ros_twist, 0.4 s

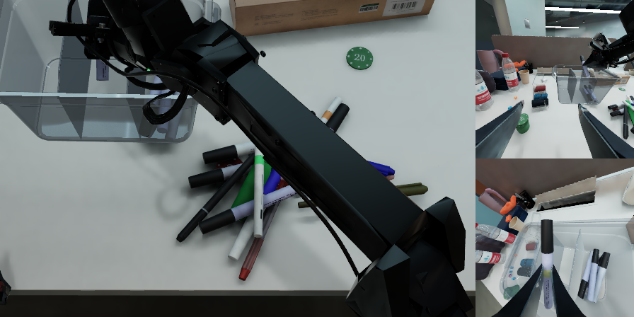R 491 151 187, 63 50 -60, 26 -86 -44, 15. L 250 300 178, 100 -1 -1, -1 -100 0, 88. Camera 0 1 847, 44 -1 -90, 2 -100 2

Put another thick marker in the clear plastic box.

right_twist: {linear: {x: -0.002, y: 0.004, z: -0.023}, angular: {x: -0.03, y: 0.01, z: 0.00}}
right_gripper: {position: 0.001}
left_twist: {linear: {x: 0.000, y: 0.000, z: 0.000}, angular: {x: 0.00, y: 0.00, z: 0.00}}
left_gripper: {position: 0.088}
